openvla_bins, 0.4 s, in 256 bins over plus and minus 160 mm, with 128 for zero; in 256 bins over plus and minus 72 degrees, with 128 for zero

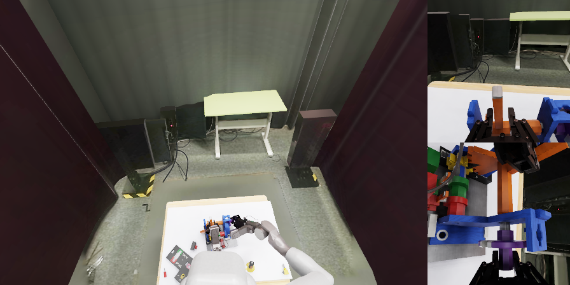R 124 519 1272, -59 11 80, -16 -99 1, 20. L -12 509 1212, -17 -49 86, 98 -16 10, 24. Camera 1386, -3 -71 -71

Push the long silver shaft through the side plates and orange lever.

120 129 127 128 128 128 0 128 128 128 128 128 128 86
